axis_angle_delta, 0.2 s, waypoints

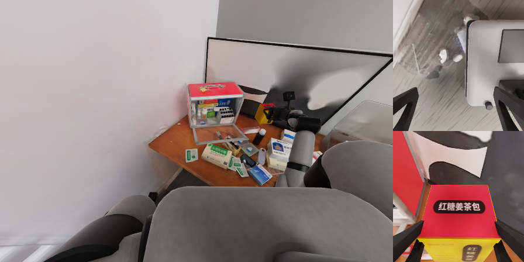R 599 -370 197, 92 10 -39, 11 -99 -1, 72. L 140 290 -187, 9 0 -100, 0 -100 0, 89. Base. Camera 66 61 569, 70 0 -72, 1 -100 1

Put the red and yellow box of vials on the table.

right position: 0.0 -7.0 -4.0; rotation: -0.03 -0.86 -0.51 1.9; gripper: 3.1
left position: 0.1 0.0 0.0; rotation: -0.24 0.94 -0.22 0.6
